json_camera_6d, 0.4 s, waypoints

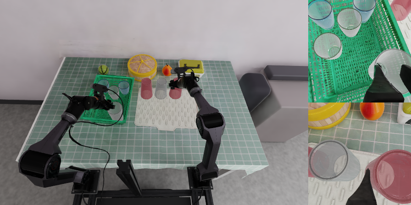R 149 -117 1034, -14 -5 99, 98 -13 13, 69. L -249 5 884, 21 2 98, 94 26 -21, 34. Camera 926, 3 -56 -83
{"right": {"position": [0.149, -0.117, 1.034], "rotation": [-0.122, -0.990, -0.068, 0.983, -0.130, 0.127], "gripper": 0.069}, "left": {"position": [-0.249, 0.005, 0.884], "rotation": [0.256, -0.966, -0.037, 0.943, 0.257, -0.212], "gripper": 0.034}}

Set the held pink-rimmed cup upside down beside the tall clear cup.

{"right": {"position": [0.146, -0.116, 1.041], "rotation": [-0.114, -0.991, -0.075, 0.984, -0.123, 0.127], "gripper": 0.053}, "left": {"position": [-0.255, 0.010, 0.915], "rotation": [0.248, -0.968, -0.034, 0.945, 0.250, -0.210], "gripper": 0.034}}
